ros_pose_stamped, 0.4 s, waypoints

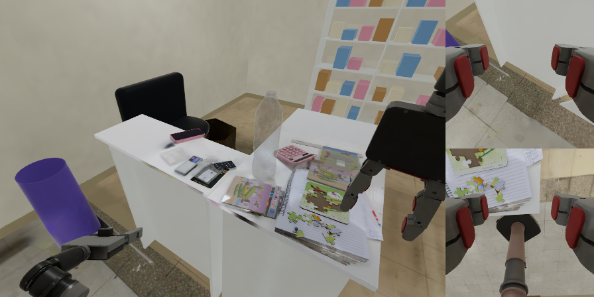R 405 -346 146, 0 1 -100, -62 -79 -1, 106. L 608 413 -226, 74 0 -68, -1 -100 -2, 104. Base. Head 0 34. Camera 74 2 547, 84 2 -55, 2 -100 1
right_pose: {position: {x: 0.4047, y: -0.3460, z: 0.1456}, orientation: {x: -0.945, y: 0.328, z: -0.001, w: 0.004}}
right_gripper: {position: 0.1057}
left_pose: {position: {x: 0.6075, y: 0.4131, z: -0.2257}, orientation: {x: -0.915, y: 0.010, z: -0.403, w: 0.007}}
left_gripper: {position: 0.1043}
base: {forward: 0.0000, left: 0.0000, turn_left: 0.000}
head: {pan: 0.000, tilt: 0.588}

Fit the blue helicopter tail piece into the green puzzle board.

right_pose: {position: {x: 0.4047, y: -0.3458, z: 0.1456}, orientation: {x: -0.945, y: 0.327, z: -0.001, w: 0.004}}
right_gripper: {position: 0.1053}
left_gripper: {position: 0.1060}
base: {forward: 0.0180, left: -0.0074, turn_left: 0.033}
